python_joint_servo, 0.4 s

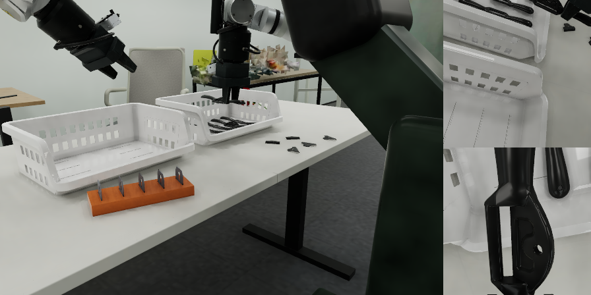R joints -37 -28 37 -112 -27 102 -23, 284 -105 142, 9 0 -100, -20 -98 -2, 20. L joints -43 61 -27 -81 112 73 156, 367 197 239, -4 -75 -66, -95 -19 27, 59. Camera -387 640 307, 66 -69 -30, -73 -69 0
right.servo_j([-0.650, -0.489, 0.640, -1.948, -0.473, 1.786, -0.408])
right.gripper.move(0.020)
left.servo_j([-0.752, 1.064, -0.477, -1.408, 1.957, 1.268, 2.716])
left.gripper.move(0.059)

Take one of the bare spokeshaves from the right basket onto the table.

right.servo_j([-0.650, -0.427, 0.666, -1.896, -0.440, 1.792, -0.116])
right.gripper.move(0.000)
left.gripper.move(0.058)
